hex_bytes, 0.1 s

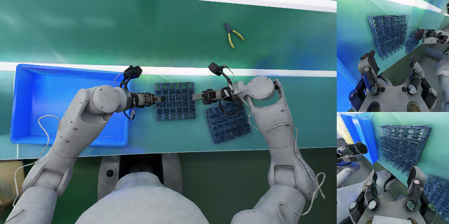R 231 713 87, -71 70 -4, 70 71 5, 85. L 43 696 74, 68 72 9, 73 -69 2, 86. Camera 838, 14 99 4, 99 -14 0

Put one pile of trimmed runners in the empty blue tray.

8018027FC8008008004CE7FC80A8368008008004A4
